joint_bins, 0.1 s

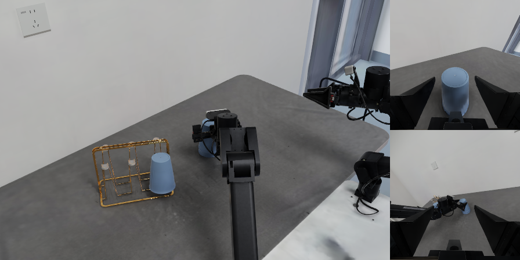R joints 3 18 37 -22 -21 18, 218 -232 315, 92 39 -10, 34 -88 -34, 90. L joints -43 135 93 28 -14 -2, 512 -119 118, 85 -47 -26, -49 -87 0, 90. Camera -265 710 859, 60 -58 -56, -70 -71 -1

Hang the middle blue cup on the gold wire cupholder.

128 128 128 128 128 128 255 128 130 130 128 128 128 255
